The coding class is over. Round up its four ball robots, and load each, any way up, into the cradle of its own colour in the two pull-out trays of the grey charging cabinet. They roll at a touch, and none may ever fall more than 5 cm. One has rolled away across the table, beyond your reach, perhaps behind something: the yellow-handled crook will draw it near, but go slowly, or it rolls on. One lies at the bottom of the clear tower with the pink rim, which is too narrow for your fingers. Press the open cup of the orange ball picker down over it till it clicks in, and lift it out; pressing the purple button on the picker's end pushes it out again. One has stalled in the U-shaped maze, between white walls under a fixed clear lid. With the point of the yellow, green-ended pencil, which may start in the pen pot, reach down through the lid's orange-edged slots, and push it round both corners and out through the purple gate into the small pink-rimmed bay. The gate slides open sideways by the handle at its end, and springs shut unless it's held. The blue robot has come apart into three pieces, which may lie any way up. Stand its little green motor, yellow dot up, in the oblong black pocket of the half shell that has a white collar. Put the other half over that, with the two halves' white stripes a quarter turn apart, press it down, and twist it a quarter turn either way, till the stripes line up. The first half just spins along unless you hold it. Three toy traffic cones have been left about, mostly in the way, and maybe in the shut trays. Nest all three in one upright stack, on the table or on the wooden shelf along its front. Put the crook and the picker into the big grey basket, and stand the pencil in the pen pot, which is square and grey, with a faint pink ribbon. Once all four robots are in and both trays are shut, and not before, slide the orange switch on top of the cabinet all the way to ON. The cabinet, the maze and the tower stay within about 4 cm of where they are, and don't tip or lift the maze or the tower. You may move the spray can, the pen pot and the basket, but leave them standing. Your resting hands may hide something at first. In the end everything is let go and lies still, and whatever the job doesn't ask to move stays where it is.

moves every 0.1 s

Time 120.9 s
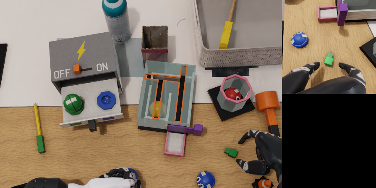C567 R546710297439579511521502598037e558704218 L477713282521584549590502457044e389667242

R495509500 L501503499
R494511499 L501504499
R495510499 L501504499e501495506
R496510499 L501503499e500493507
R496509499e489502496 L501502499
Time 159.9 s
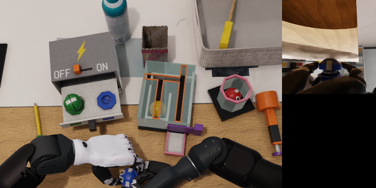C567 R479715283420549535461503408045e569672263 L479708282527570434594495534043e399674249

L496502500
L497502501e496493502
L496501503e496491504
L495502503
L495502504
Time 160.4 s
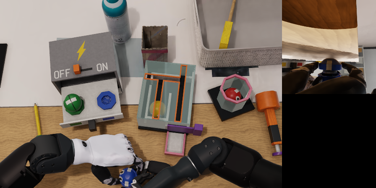C567 R479715283420549535461503408045e569672263 L478708283526570434594497534043e398672250

L497503503
L498502502
L501503500
L503504499e499496503
L502504499e499495503
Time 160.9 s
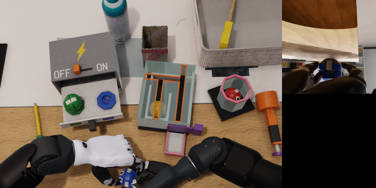C567 R479715283420549535461503408045e569672263 L478710282527570434594497535043e398671250

hold
hold
hold
hold
L499503500
L498505500
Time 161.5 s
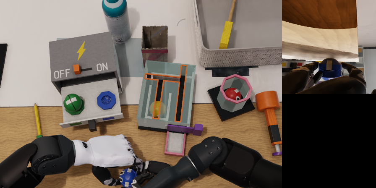C567 R479715283420549535461503408045e569672263 L478710282527570434594497535043e398671250

L498504500
L498504499
L498504500
L498504500
L497504500
L497504500
L497504500
L498504500
R500500501500500500514 L498504499
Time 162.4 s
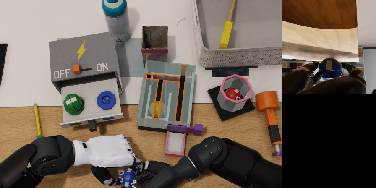C567 R479715283420549535461503408045e569672263 L478710282527570434594496535043e398671250

R500500500500500500508 L497505499
R500500500500499500484 L497505499
R500500500500499500481 L497505499
R500500500500500500488 L498504499
R500501500500500500488 L498504499
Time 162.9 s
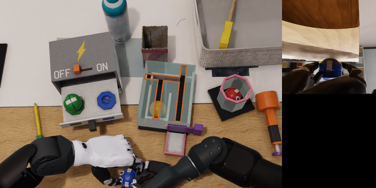C567 R479715283420549535461503408045e569672263 L478710282527570434594496535043e397671250

R500500499500500500488 L498504499
R501501499500507500490 L498503500499496501490
R502502498500514499490 L498503500499493501490
R503502499500517499490 L499503498500491501490
R504502498499517500490 L499503497500491501490e493500491
R503501497499517500490 L499503497499491500490e493499492
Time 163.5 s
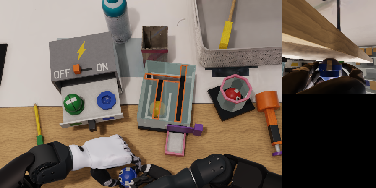C567 R479715284431549553440504420045e576674259 L478710283535571439589496546043e395671247

R503501497499517500490 L499503497499492500490
R502501497500517500490 L499503497499491500490
R502501497500517501490 L499503497499491501490
R502501497499510501490 L499503498499495501490
R501501497499503500490 L499503498
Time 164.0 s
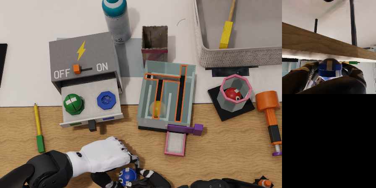C567 R479715283445548568423503436045e579679253 L478710283542571443583496556043e394672244

L499502499
L499502499
L499502499
L499502499
L499502499
L499502499
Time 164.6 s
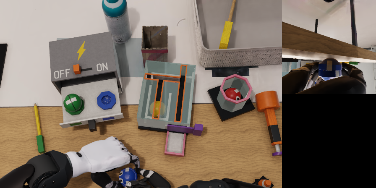C567 R479715283445549568423503436045e579679252 L478710283542570443583496556043e394672244

R500499499500507501490 L499502499500496500490
R499499499500514501490 L499502499500492500490
R499500497499517501490 L500502498499491500490
R498500497498517501490 L500502497499491500490
R497499497499517502490 L500502498500491500490
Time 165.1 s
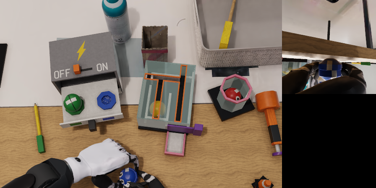C567 R480715283464548580410504457045e578685247 L478710282549570449575496566043e393675240

R497499497499517502490 L500502497499491500490
R497499497499518502490 L500502498499491500490
R497498498498519502490 L500502499499490500490e507517484
R497499498498511502490e488507497 L501499499499494500490e508517488
R497499498499503501490e495498506 L503496500
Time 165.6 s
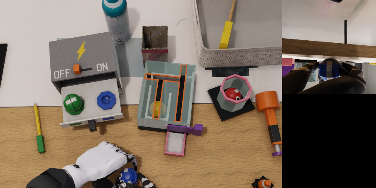C567 R480716283485549586402502481045e572692240 L478710282555570455566496575043e395680236

R497500499 L503494502
L504492503
L505490504e510509500
L505491504e511512498
Re500495507 L505491504
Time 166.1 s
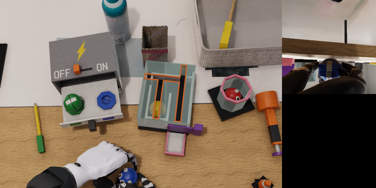C567 R480716283485549586402502482045e572691241 L478710282554570454565500576043e397682235

Re500496507 L504493502
L504493502
L505493502
L505493502
L504494502
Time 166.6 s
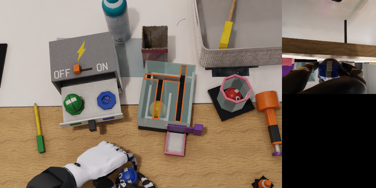C567 R480715283485549586402502481045e572690243 L478709283555570454564500576043e398683235

L503495501
R500501498 L503496501
R500501498 L503497500
R499501498 L503497500
R499502498 L502498500
R499502497 L501498500
R499501497 L501499499
R498501497
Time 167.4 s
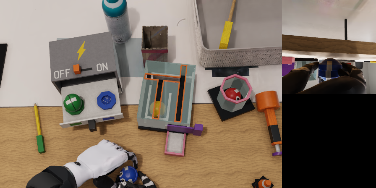C567 R480715284485548586402502482045e572690243 L478709283555570455565499576043e398683235

R499502497499500500519 L499500499
R499502497499500500519 L497501499
R498501497500499500510 L497502499
R498501498 L497504499e502505495
R498501498 L497504499e503505496
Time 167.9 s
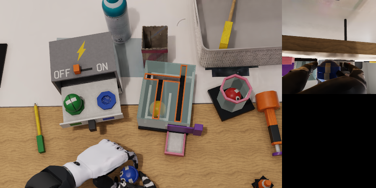C567 R480715283485548586402502481052e572690243 L479708283556570455566497575043e398683234

L497505499
L497505499
L497504499
L497504499
L497503500
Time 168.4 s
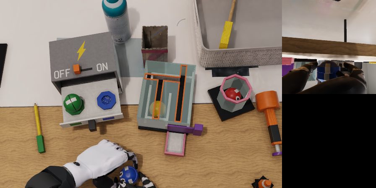C567 R479715283484548586402502481052e573690243 L478708283556570455565497576043e398684234

L498503500
L498502500
L498501500
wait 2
R505498485
R508497469
R519493467496498500500 L499493500499508501490
R531489476493497498500 L499486500499517501490e501492516
R549483499492496497487e550463516 L495471513505517507490e501481530
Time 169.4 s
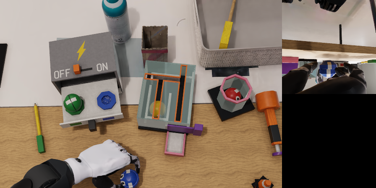C567 R484712269479555580403499475052e580688240 L478705282547570446576500565043e399681238

R559478514491495497487e559446523 L492460525510513512490
R565474530494497496494 L491452536513511514490
R566474535496500496500 L487450544513510516490
R566480537496503496500 L486454551513508516490
R567484538496504496500 L486457555514508516490
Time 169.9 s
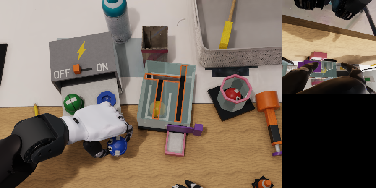C567 R510703276474569568405496468045e605663244 L473687299518587454586509551043e401664258

R567487538496505496500 L485467558515508517490
R569490539497506495500 L484474560515507519490
R569492538497507495500 L487492555514507519490e516461528
R569495536496508496500 L492506549515508518490e517470522
R568500534496509496500 L495517530510505513490
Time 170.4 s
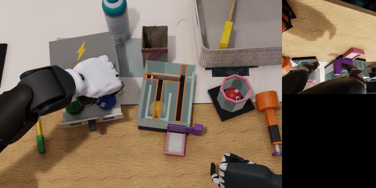C567 R538701290480576561404496473045e617645238 L466683324486596477587523544043e407647271

R568503532497510496500 L498521514504502508490
R566510527496510495500 L501518504501502503490
R565514523495511496500 L501513500e499495501
R553514516496510497500 L500508500e497491501
R542512512497509497500 L499505500
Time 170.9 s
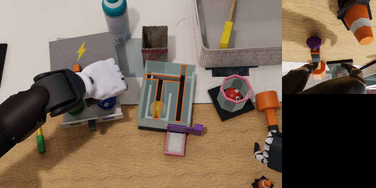C567 R564705300490581558401498486045e621640233 L468689326481596480587526542043e409646272

R528510506498506498500 L497504501
R520508504499504498500 L498504500
R512504502499503499500 L498502500e498492501
R507501501 L498502501e498492501
R504499501 L498502500
